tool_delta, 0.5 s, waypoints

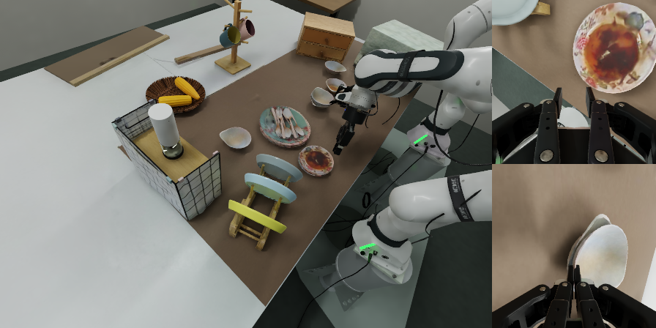R 514 667 894, -47 80 37, -64 -60 49, 4. L 414 603 523, -21 83 -52, 32 56 76, 33. Camera 723, 9 81 58, 99 -11 0

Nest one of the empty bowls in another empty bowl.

R499502497500500501496 L500501500500500501499
